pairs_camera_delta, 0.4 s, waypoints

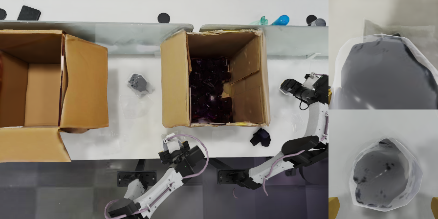R 700 -112 972, 18 -31 93, 86 51 0, 93. L 44 196 902, -16 -17 97, 92 -38 8, 94. Camera 984, 5 -8 -100

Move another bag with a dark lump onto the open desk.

R: position x=-4 y=-4 z=+0 rotation rx=+0.3 ry=-0.4 rz=-0.6 grip=+1 | L: position x=-4 y=+2 z=+3 rotation rx=+0.3 ry=-0.6 rz=-0.7 grip=+1
